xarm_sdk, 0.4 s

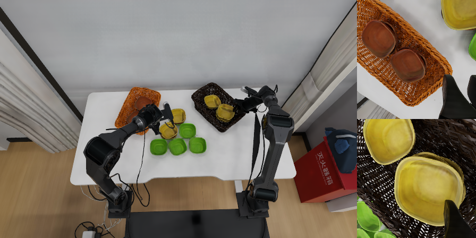R 465 -286 121, 16 41 -90, -17 -88 -44, 24. L 337 164 219, 35 13 -93, -87 -33 -38, 20. Camera -188 31 1152, 50 1 -87, 0 -100 -1
right.set_servo_cartesian([464.6, -285.9, 120.5, -153.9, -3.9, -12.8])
right.set_gripper_position(209)
left.set_servo_cartesian([337.4, 164.0, 218.7, -157.9, 0.0, -69.2])
left.set_gripper_position(171)

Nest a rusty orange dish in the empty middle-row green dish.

right.set_servo_cartesian([464.6, -286.0, 120.6, -154.0, -3.9, -12.7])
right.set_gripper_position(212)
left.set_servo_cartesian([381.4, 245.2, 149.3, -159.8, 0.3, -56.2])
left.set_gripper_position(183)
